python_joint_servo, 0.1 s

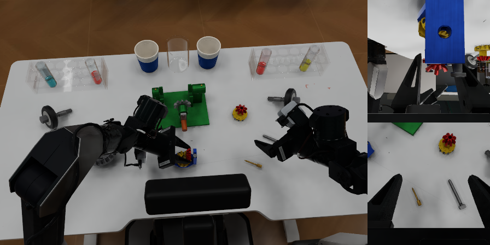R joints 14 78 -34 -6 15 -14, 287 -220 140, 63 44 -64, 57 -82 0, 85. L joints -38 118 -67 6 -36 -134, 276 -2 61, -4 -71 -70, 100 -6 0, 35. Camera -31 16 819, 47 -2 -88, -7 -100 -1
right.servo_j([0.250, 1.362, -0.592, -0.104, 0.267, -0.246])
right.gripper.move(0.085)
left.servo_j([-0.662, 2.058, -1.165, 0.109, -0.622, -2.342])
left.gripper.move(0.035)

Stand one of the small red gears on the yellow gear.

right.gripper.move(0.087)
left.servo_j([-0.663, 2.065, -1.152, 0.092, -0.623, -2.343])
left.gripper.move(0.000)
